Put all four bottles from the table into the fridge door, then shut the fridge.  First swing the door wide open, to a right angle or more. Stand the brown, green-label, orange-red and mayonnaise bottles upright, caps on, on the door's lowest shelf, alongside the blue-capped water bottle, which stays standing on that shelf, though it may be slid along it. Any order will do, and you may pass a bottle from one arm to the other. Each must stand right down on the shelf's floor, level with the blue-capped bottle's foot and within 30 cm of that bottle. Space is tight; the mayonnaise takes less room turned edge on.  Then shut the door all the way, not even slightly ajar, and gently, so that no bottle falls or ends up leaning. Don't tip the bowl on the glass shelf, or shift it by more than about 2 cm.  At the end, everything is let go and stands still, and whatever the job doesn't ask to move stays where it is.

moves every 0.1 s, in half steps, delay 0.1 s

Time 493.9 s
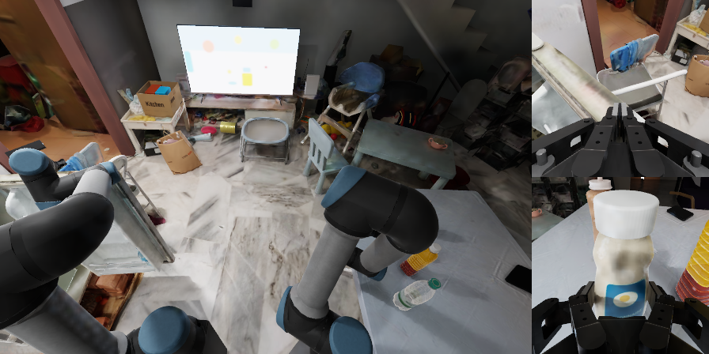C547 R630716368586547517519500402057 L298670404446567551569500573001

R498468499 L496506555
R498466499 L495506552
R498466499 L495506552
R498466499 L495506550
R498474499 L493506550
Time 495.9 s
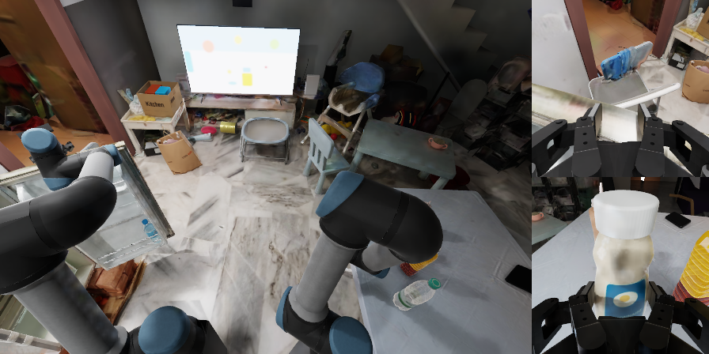C547 R630709368587547517520500402057 L292669425446567551569500572041

L501468502500500500527
L501470502500500500520
L501470502502500501506
L501472502
L501474502
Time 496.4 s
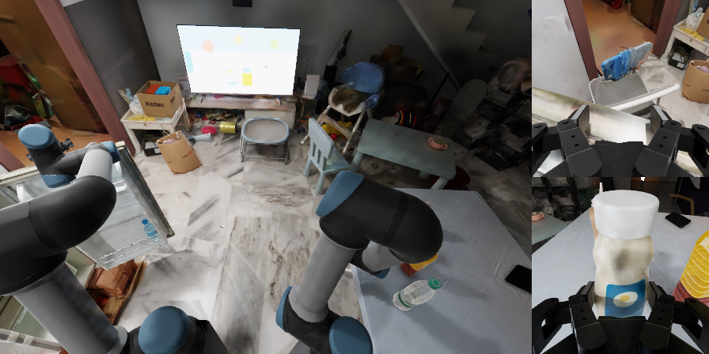C547 R630709368587547517520500402057 L292666426446567551569500572068

L501474502
L502476501
L502476501
L502478501
L502478501
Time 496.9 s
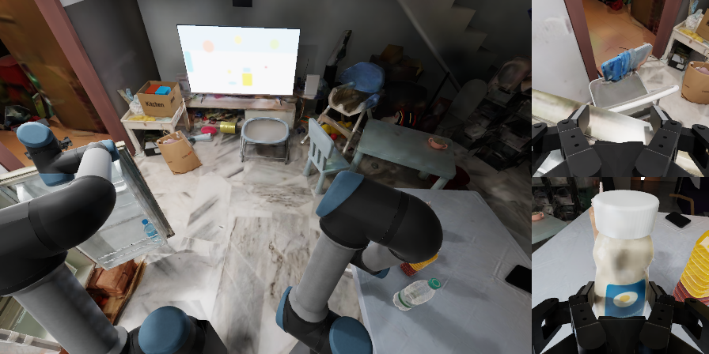C547 R630709368586547517520500402057 L292664426446567551569500573068

L502478501
L502478501
L502478501
L502480501
L502480501
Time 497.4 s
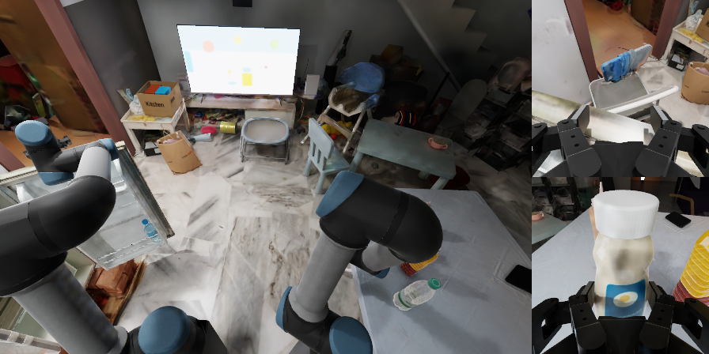C547 R630709368586547517520500402057 L292663426446567551569500573068

L502480501
L502480501
L502480501
L501482502
L501484502
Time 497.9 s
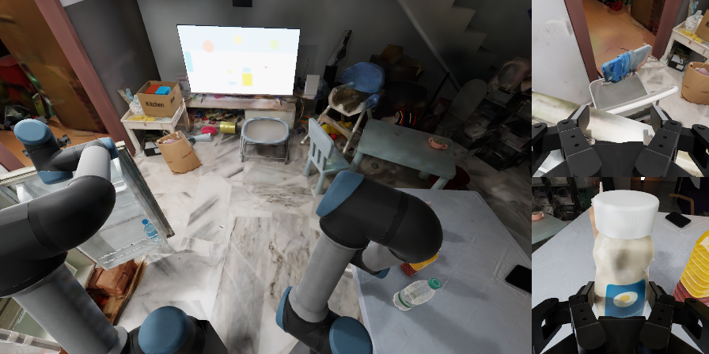C547 R630709368586547517520500402057 L292662426446567551569500573068

L502486501
L502486501
L502488501
L502488501
L502490501
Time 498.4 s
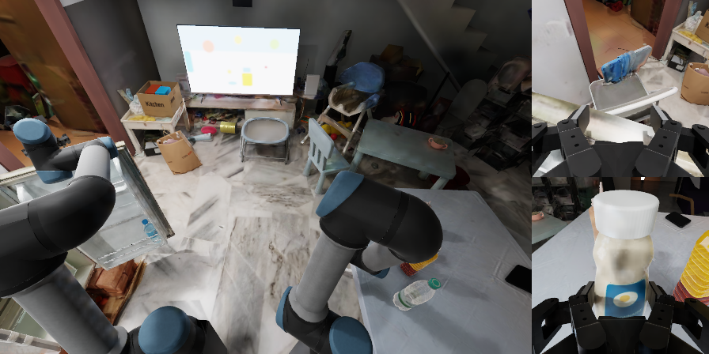C547 R630709368586547517520500402057 L292661426446567551569500573068

L502494501
hold
hold
hold
hold
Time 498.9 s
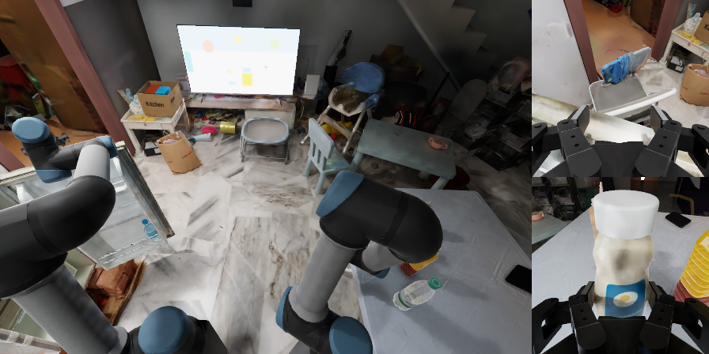C547 R630709368586547517520500402057 L292660426446567552569500572068

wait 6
L505504495
L521508483498504499500
L545514462497506497500
L577522435495510497500
L607532406493514494500
L635546376491516494500
L657562349489520493500
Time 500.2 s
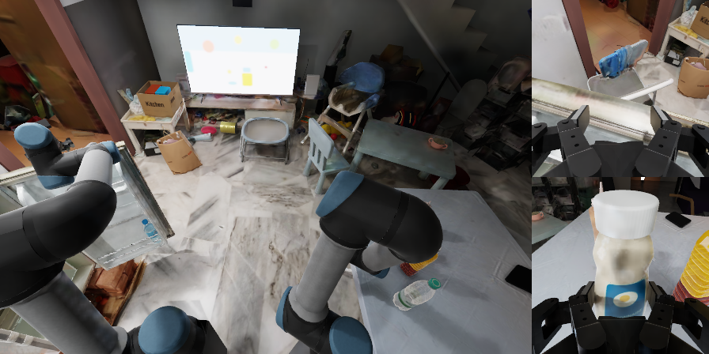C547 R630709368586547517520500402057 L300663419449569552571500570068

L675578326487520493500
L638564360491516494500
L645576347491518494500
L650588336491518494500
L660604320490520491500
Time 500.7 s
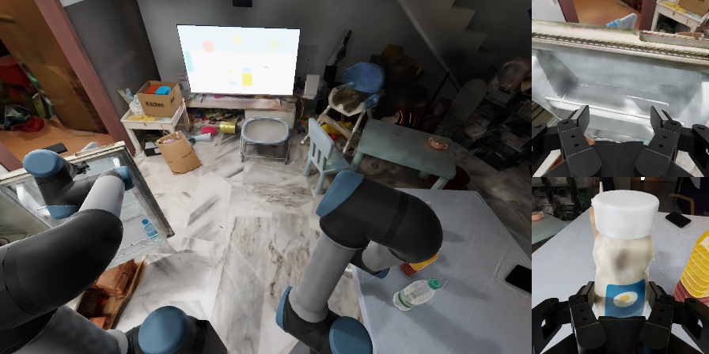C547 R630709368586547517520500402057 L323672397457573553578501563068

L626586355491516494500
L625594351491516494500
L618596355493514494500
L613598358493514494500
L602590371493512494500
